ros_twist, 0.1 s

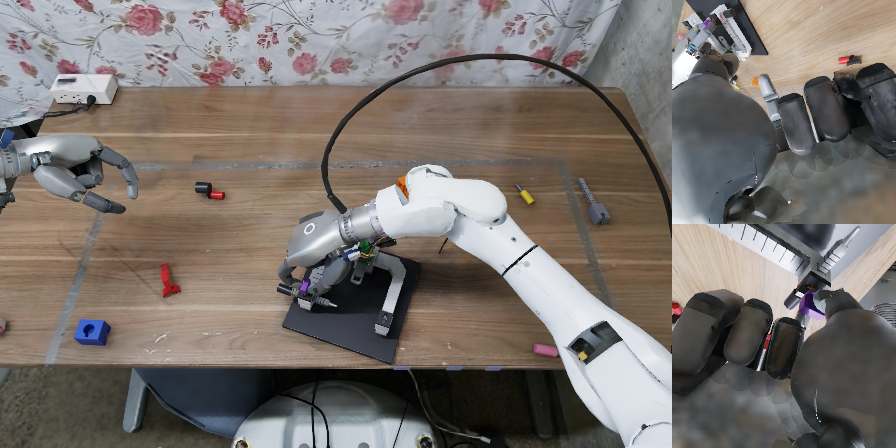R 401 50 98, -13 10 -99, -49 -87 -3, 7, tips -45 -146 234, -45 -161 234, -18 -133 140, 0 -134 138, 15 -145 126. L 477 321 254, -37 -58 -72, 92 -15 -35, 27, tips -61 146 218, -62 181 219, -27 150 121, -12 153 121, 8 162 108. Camera 32 1 866, 55 -1 -84, -1 -100 0

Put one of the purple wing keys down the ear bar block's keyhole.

right_twist: {linear: {x: -0.002, y: 0.002, z: -0.020}, angular: {x: 0.00, y: 0.00, z: 0.00}}
right_gripper: {position: 0.000}
right_thumb: {thumb_x: 0.000, thumb_y: 0.000, thumb_z: 0.000}
right_index: {index_x: 0.000, index_y: 0.000, index_z: 0.000}
right_middle: {middle_x: 0.000, middle_y: 0.000, middle_z: 0.000}
right_ring: {ring_x: 0.000, ring_y: 0.000, ring_z: 0.000}
right_little: {little_x: 0.000, little_y: 0.000, little_z: 0.000}
left_twist: {linear: {x: 0.000, y: 0.000, z: 0.000}, angular: {x: 0.00, y: 0.00, z: 0.00}}
left_gripper: {position: 0.029}
left_thumb: {thumb_x: 0.000, thumb_y: 0.000, thumb_z: 0.000}
left_index: {index_x: 0.000, index_y: 0.000, index_z: 0.000}
left_middle: {middle_x: 0.000, middle_y: 0.000, middle_z: 0.000}
left_ring: {ring_x: 0.000, ring_y: 0.000, ring_z: 0.000}
left_little: {little_x: 0.000, little_y: 0.000, little_z: 0.000}
